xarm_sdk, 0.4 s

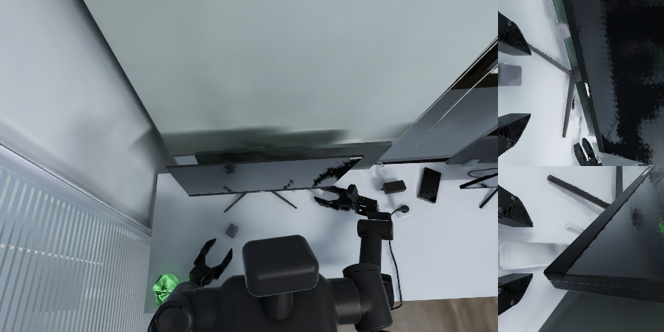R 443 -290 20, 47 72 -50, 83 -55 -1, 58. L 206 155 126, 80 -53 -27, -55 -83 0, 72. Camera 33 53 1251, 42 -1 -91, -5 -100 -1
right.set_servo_cartesian([443.3, -289.8, 19.6, -179.3, -60.0, 56.0])
right.set_gripper_position(458)
left.set_servo_cartesian([206.5, 155.5, 126.4, -179.0, -74.3, -34.5])
left.set_gripper_position(567)

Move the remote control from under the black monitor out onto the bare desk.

right.set_servo_cartesian([453.9, -273.8, 19.0, -180.1, -60.1, 57.3])
right.set_gripper_position(132)
left.set_servo_cartesian([206.4, 155.5, 126.1, -179.1, -74.3, -34.4])
left.set_gripper_position(576)
